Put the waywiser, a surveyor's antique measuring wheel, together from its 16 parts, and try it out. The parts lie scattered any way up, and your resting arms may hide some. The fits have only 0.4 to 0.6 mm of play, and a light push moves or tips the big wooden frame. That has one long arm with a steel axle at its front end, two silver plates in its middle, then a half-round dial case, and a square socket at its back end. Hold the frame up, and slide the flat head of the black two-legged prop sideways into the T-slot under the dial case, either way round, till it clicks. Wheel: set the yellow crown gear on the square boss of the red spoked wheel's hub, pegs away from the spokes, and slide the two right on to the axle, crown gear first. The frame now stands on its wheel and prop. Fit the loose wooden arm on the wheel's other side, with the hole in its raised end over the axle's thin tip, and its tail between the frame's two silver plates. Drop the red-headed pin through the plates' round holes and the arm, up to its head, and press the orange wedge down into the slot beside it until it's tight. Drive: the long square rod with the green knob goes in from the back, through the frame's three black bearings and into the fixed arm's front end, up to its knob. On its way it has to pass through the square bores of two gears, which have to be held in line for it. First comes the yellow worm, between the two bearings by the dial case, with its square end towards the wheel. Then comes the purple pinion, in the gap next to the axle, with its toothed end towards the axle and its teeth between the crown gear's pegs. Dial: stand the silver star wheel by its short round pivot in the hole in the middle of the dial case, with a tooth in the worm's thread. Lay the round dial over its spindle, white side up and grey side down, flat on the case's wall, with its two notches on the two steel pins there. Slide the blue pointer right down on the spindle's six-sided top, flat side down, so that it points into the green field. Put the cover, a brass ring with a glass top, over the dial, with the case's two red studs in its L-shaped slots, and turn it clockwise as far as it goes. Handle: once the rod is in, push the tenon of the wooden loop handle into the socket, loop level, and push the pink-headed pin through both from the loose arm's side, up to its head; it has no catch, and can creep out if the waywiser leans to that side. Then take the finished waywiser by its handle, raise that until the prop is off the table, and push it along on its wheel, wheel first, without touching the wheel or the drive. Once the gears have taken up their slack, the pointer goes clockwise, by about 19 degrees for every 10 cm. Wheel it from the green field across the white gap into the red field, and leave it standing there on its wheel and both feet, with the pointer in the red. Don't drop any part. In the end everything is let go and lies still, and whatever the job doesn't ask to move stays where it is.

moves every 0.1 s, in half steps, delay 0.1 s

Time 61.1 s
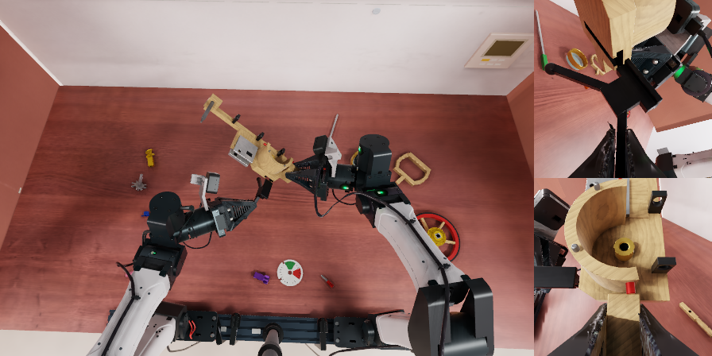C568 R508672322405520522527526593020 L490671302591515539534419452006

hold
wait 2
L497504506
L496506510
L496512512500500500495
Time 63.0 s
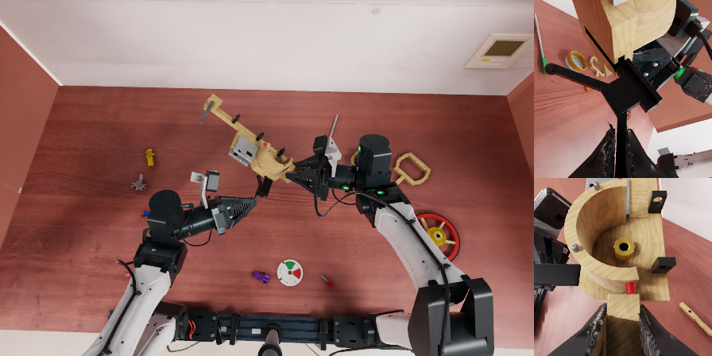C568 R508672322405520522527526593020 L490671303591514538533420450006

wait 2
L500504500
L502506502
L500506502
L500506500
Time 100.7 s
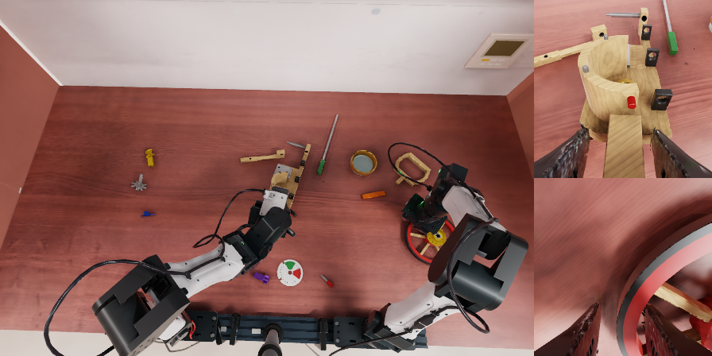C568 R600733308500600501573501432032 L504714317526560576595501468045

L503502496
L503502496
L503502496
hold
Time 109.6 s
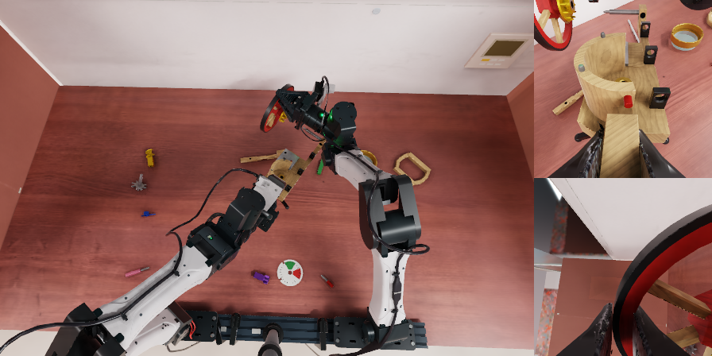C568 R503675380419491558491600504014 L499691317542556571581512442020

R533496483502500502490
R531498483
R523492482
R520492479
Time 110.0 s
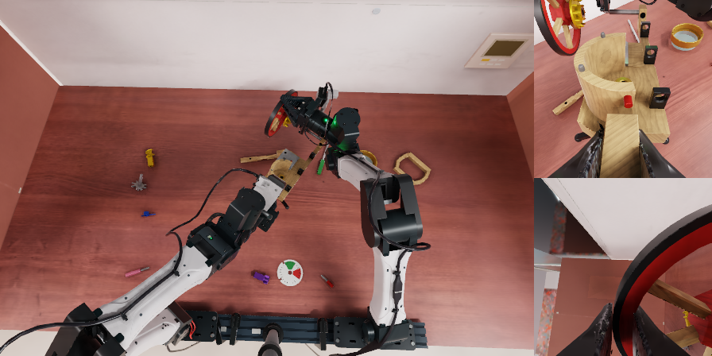C568 R506678378419491558492600504014 L499691317542556571581512442020

R520490479499500504490
R521488481
R521486481
R519478485
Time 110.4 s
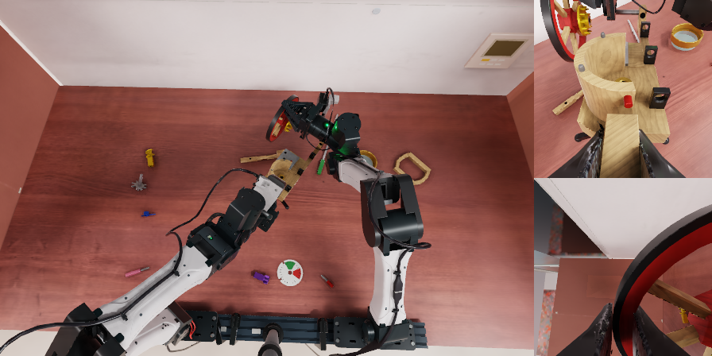C568 R507681377419492558491600502014 L499691317542556571581512442020

R516476487
R514476488
R514476488
R514474488
R514476488
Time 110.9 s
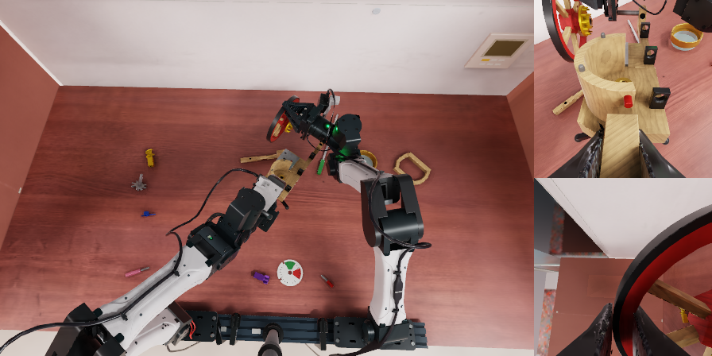C568 R507681376419491558491600502014 L499691317542556571581512442020

R512474490
R507470493
R503470494
R501472496
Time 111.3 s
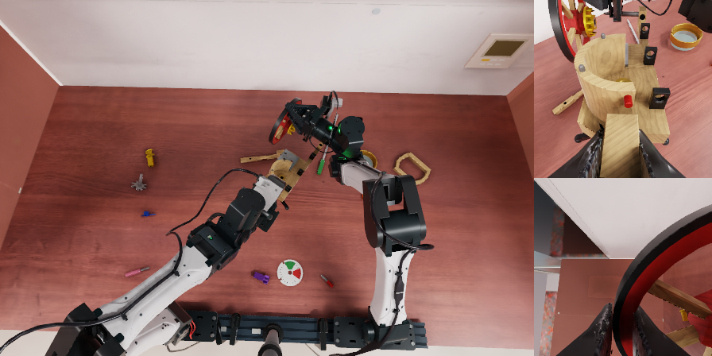C568 R509681375419491559490600501014 L499690317543556571581512442020

R500480498
R500490500
hold
hold
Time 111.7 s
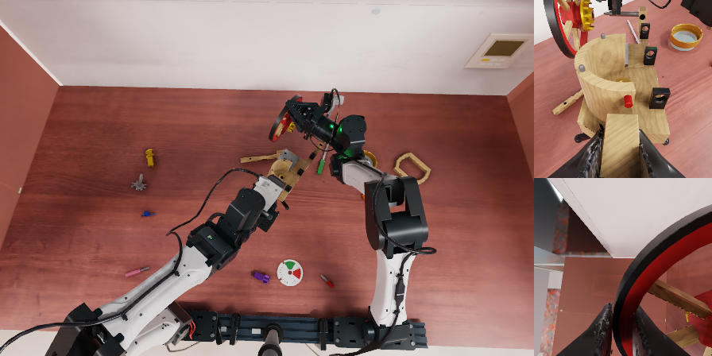C568 R509678375419490558490599503014 L499690317543556571581512442020

hold
R506500499
R512500498
R517500495
R515498496
R511498494
R510498489
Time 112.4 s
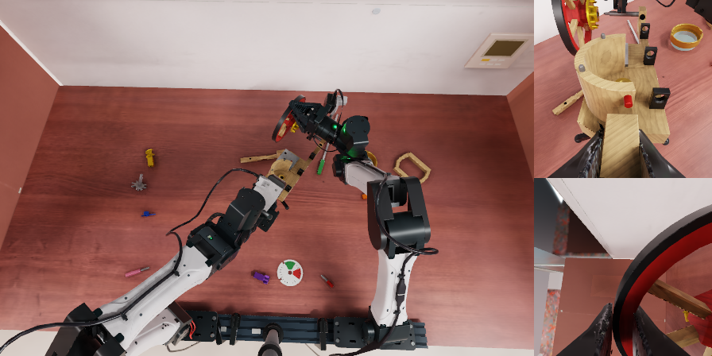C568 R512678375420490559490599503014 L499690317543556571581512442020

R510500487
R508500491
R505500495
hold
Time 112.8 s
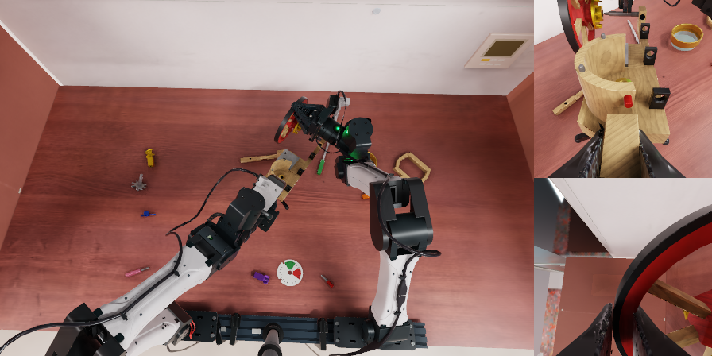C568 R513678374419490558490599503014 L499690317542556571581512442020

hold
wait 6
R502500498
R507502495
R509502493
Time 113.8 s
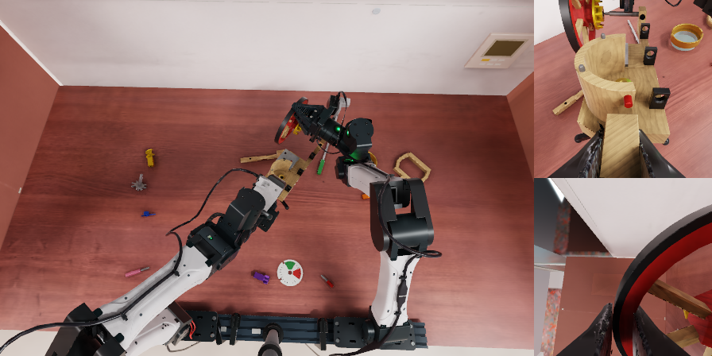C568 R513678373419490558490599503014 L499690317542556571581512442020

R509500493500498502490
R505500495
hold
hold
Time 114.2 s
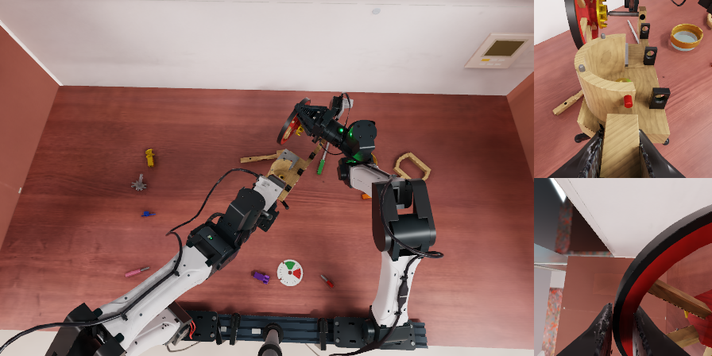C568 R515678372419489558489599504014 L499690317543556571581512442020

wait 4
R500504498500500498490
R501504496
R503504494
R507500493
R509500493
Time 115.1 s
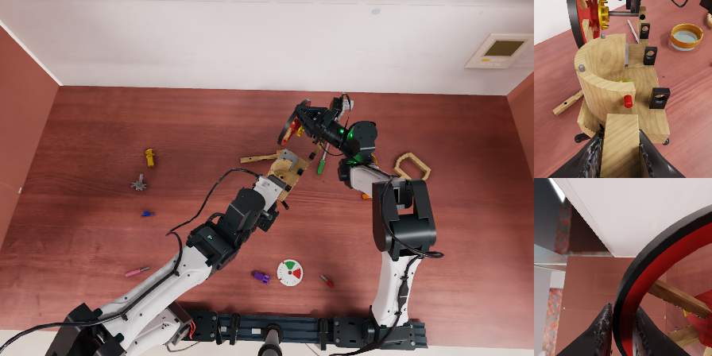C568 R516679371419489558489599503014 L499690317543556571581512442020

R510500491
R510500491
R510500491
R507500493 L496498501
